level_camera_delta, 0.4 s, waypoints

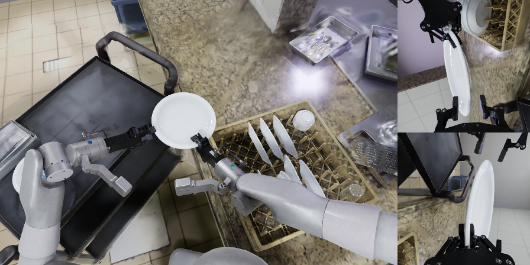R -11 696 359, -55 34 76, -14 -94 32, 7. L -150 668 367, 79 36 50, -36 93 -11, 34. Camera 1041, 0 87 49, 100 0 0

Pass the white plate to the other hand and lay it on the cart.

R500500500500500500493 L536516520500500499501
